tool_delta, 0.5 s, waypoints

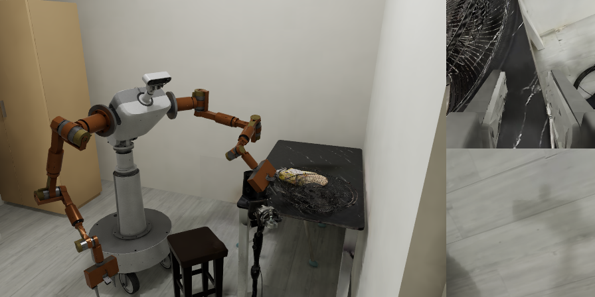R -595 1260 1359, 9 99 -8, -64 0 -77, 84. L 264 789 1525, 63 77 -7, -52 36 -77, 20. Base. Camera 920, 0 34 94, 100 0 0

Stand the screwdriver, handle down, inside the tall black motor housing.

R500500500500500500499 L440509527469445497498 B500500500
